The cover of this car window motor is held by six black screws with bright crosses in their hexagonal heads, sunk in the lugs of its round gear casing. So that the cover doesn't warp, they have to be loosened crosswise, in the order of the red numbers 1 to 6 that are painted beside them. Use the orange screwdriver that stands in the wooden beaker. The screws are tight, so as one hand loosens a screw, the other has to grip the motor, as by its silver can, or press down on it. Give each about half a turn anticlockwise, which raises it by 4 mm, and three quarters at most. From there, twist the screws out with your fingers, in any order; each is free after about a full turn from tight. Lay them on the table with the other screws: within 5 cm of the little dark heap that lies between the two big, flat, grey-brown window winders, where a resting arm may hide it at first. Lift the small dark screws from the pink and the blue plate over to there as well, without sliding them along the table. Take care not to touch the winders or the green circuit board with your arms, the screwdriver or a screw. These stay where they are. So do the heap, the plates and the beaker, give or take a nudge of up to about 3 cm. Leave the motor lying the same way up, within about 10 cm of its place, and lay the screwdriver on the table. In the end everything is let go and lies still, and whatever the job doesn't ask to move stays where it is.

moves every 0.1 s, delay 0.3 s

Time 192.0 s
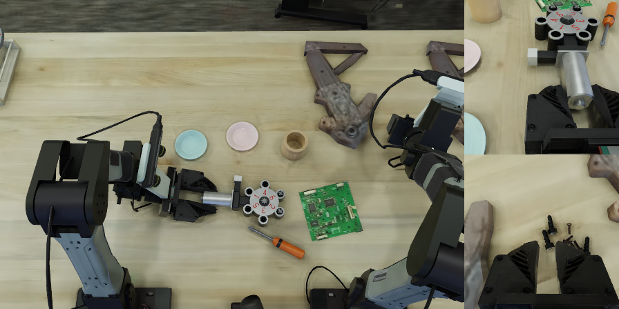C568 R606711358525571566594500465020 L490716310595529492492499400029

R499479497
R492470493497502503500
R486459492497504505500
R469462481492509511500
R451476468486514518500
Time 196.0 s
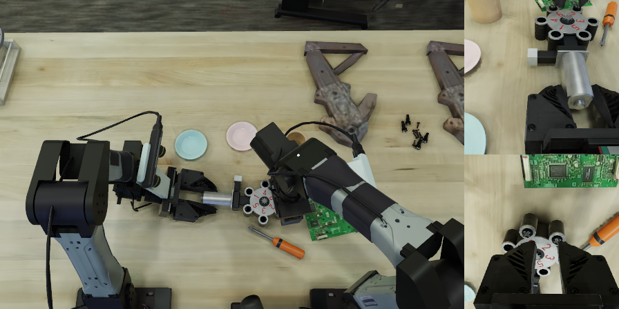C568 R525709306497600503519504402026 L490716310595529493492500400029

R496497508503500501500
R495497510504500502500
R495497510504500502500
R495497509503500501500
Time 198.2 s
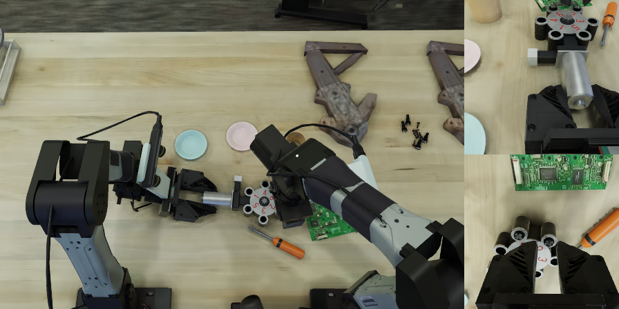C568 R527710303500600500519500402021 L490716310595529492492499400029

hold
R501502499
R501503499
R501504498
R502506498
R502505498
R502505498
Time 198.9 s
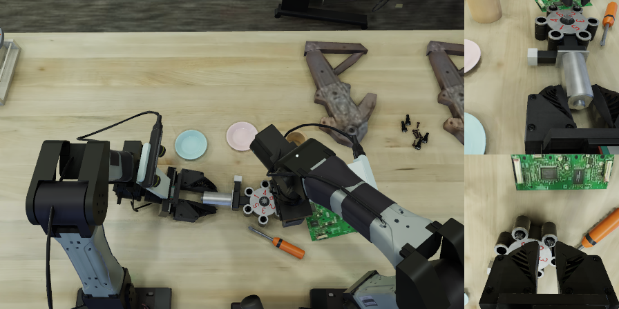C568 R526710303500600500519500402018 L490716310595529492492499400029

R502505498
R502505498
R502505498
R502504498
R501504498
R501504498
R502504498
R502504498
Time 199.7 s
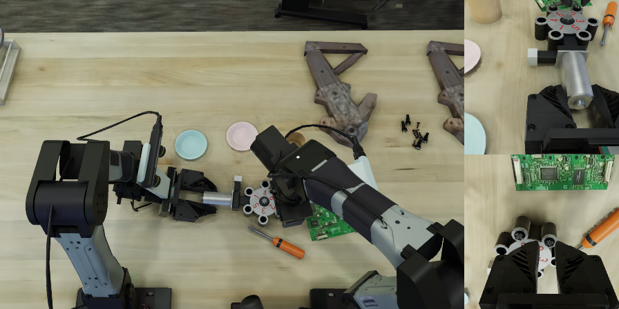C568 R526710303499600501519501402018 L490716310595529492492500400029

R502504498
R501504498
R501504498
R502504498
R502504498
R502504498
R501504498
R501504498
R502505498
R502506498
R502507497
R502507497
R502507497
R502507497
R502507497
R502507497
R502507497
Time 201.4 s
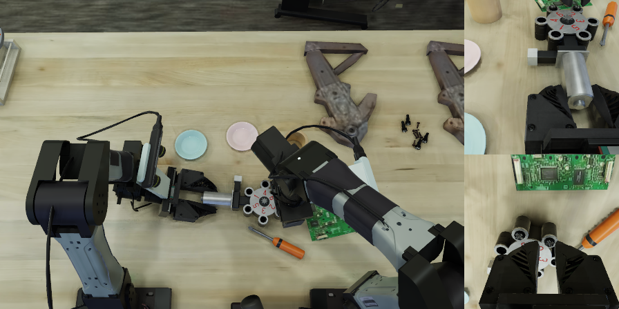C568 R526710303499600502519502402018 L490716310595529492492500400029

R502507497
R502507497
R502507497
R502507497
R502507497
R502507497
R502507497
R502507497
R502507497
R502507497
R502507497
R502507497
R502507497
R502508497
R502509497
R502510497
R502510497
R502508497
R502508497
R502508497
R502508497
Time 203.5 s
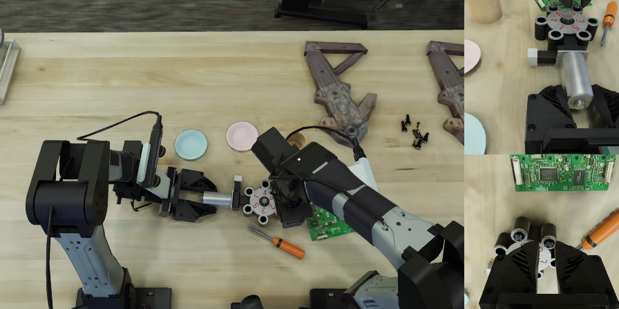C568 R527711303498600502519502402018 L490716310595529492492500400029

R502508497
R502508497
R502508497
R503508497
R502508497
R503508497
R502508497
R502508497
R502508497
R502507497498500499482
R502507498498500499482
R501507501499500498489
R501506501499500498489
R501506501499493498489
R501506502499487498490
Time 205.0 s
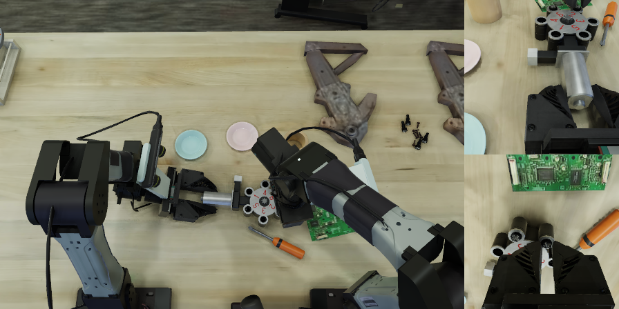C568 R527711302498600500519501402011 L490716310595529492492500400029

R501506502499469498490
R500505503500453498490
R500505503500437498490
R499505502499427498490
R500505502499421498490
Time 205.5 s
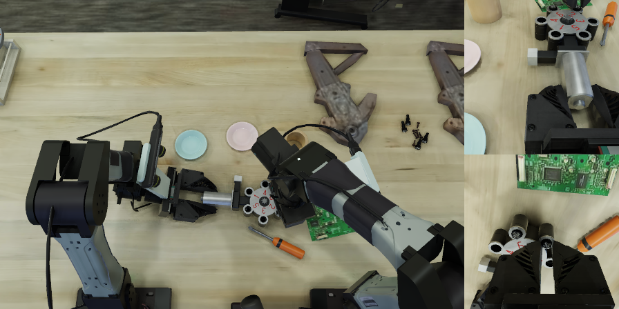C568 R527711302499600500534501406011 L490716310595529492492500400029

R500505502499418498490
R500505501499417498490
R499505501499416498490
R499505501499416498490
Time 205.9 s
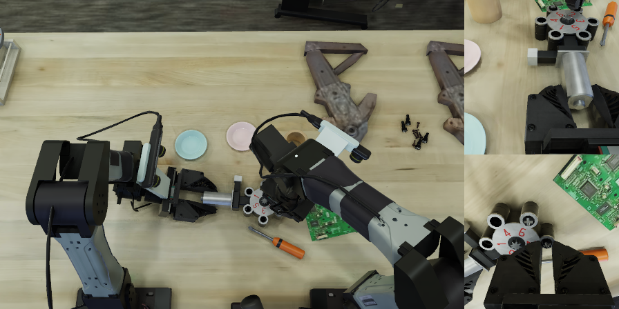C568 R526710303499600500585501447011 L490716310595529492492500400029

R499505500499415498490
R499504500499415498490
R500504499499415498490
R500504499499415498490
